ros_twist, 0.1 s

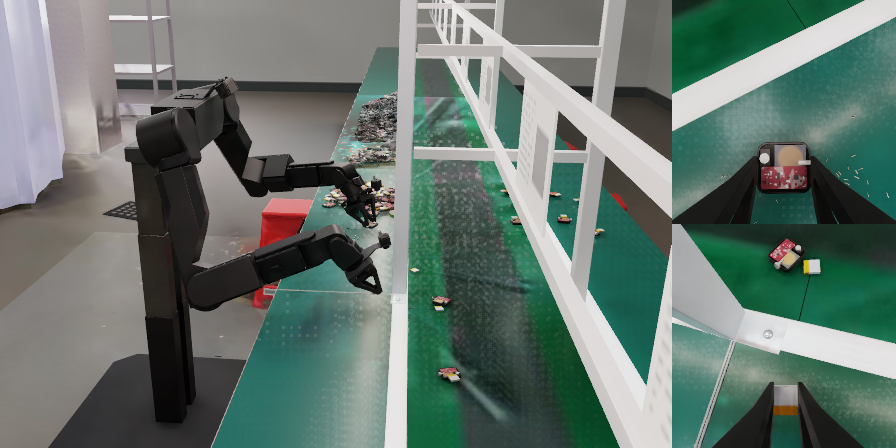R 501 -206 51, 60 18 -78, 25 -97 -3, 17. L 454 294 43, 51 -27 -82, -48 -88 -1, 40. Camera 561 -1765 785, -10 93 -34, 99 10 0

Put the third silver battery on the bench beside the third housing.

right_twist: {linear: {x: -0.093, y: 0.118, z: 0.019}, angular: {x: -0.04, y: -0.10, z: 0.46}}
right_gripper: {position: 0.000}
left_twist: {linear: {x: -0.020, y: 0.038, z: -0.040}, angular: {x: -0.05, y: -0.02, z: 0.06}}
left_gripper: {position: 0.000}
